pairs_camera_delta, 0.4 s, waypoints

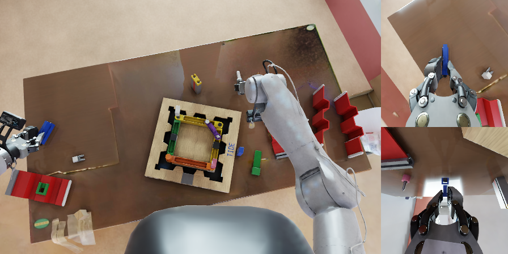R 195 -151 1031, -6 -17 98, -99 12 -4, 10. L -528 27 976, 27 -44 86, 93 36 -11, 10. Camera 1005, 0 -28 -96

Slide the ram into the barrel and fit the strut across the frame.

R: position x=-11 y=+17 z=-65 rotation rx=+1.3 ry=-4.9 rz=-14.8 grip=-10 | L: position x=+89 y=-10 z=-35 rotation rx=+0.4 ry=+4.3 rz=+13.4 grip=-10
